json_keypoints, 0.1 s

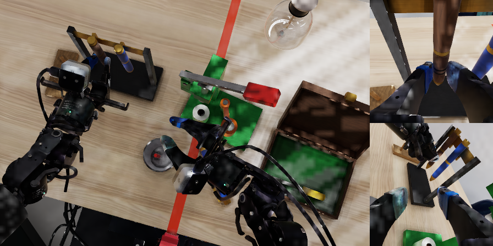R 266 46 130, 40 91 -13, 73 -23 65, 34. L 369 210 101, 97 -3 -25, -3 -100 -1, 16. Camera 135 -21 818, 21 6 -98, 27 -96 0
{"right": {"points": [218.2, -63.6, 145.4, 245.9, 51.7, 112.6, 285.4, 39.5, 147.5]}, "left": {"points": [253.3, 213.3, 131.5, 368.8, 191.9, 101.3, 370.0, 227.5, 101.6]}}

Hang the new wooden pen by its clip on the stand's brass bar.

{"right": {"points": [218.2, -63.6, 145.6, 245.5, 51.7, 112.3, 285.6, 39.4, 147.8]}, "left": {"points": [253.1, 213.1, 131.5, 368.5, 184.8, 101.3, 370.1, 234.2, 101.6]}}
